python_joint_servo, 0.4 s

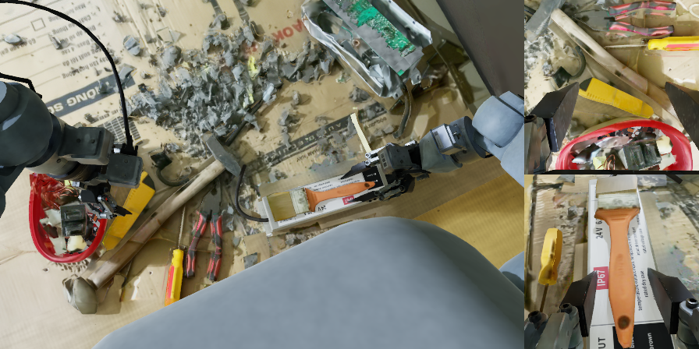R joints -66 46 4 57 9 33 -58, 277 -268 37, 15 77 -62, 98 -18 0, 44. L joints 9 -50 48 -88 6 12 72, 393 80 194, -16 -26 -95, -85 53 0, 70. Camera 82 1 1189, 24 -11 -96, -43 -90 0
right.servo_j([-1.143, 0.795, 0.065, 1.000, 0.155, 0.578, -1.020])
right.gripper.move(0.044)
left.servo_j([0.162, -0.878, 0.844, -1.544, 0.111, 0.213, 1.253])
left.gripper.move(0.070)

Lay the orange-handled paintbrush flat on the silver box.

right.gripper.move(0.045)
left.servo_j([0.160, -0.876, 0.850, -1.543, 0.108, 0.214, 1.251])
